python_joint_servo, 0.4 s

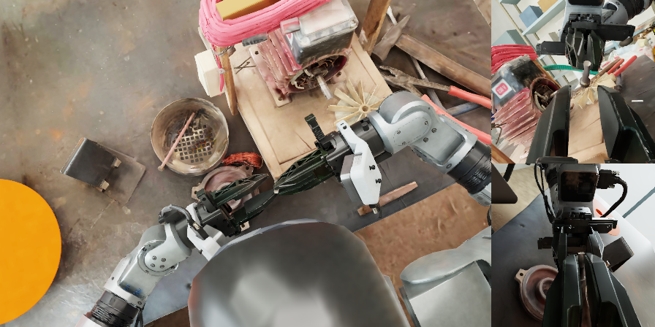R joints -23 -61 21 -17 32 -36 65, 163 -45 155, -17 96 -21, 78 26 56, 4. L joints -16 49 -41 -17 -6 -40 -17, 170 -26 136, 18 -96 21, -79 -27 -56, 21. Camera 114 22 670, 18 -6 -98, -31 -95 0
right.servo_j([-0.394, -1.062, 0.364, -0.298, 0.557, -0.634, 1.131])
right.gripper.move(0.004)
left.servo_j([-0.277, 0.855, -0.721, -0.294, -0.107, -0.701, -0.295])
left.gripper.move(0.021)

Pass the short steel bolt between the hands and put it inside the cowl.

right.gripper.move(0.000)
left.servo_j([-0.307, 0.816, -0.739, -0.326, -0.077, -0.626, -0.289])
left.gripper.move(0.020)
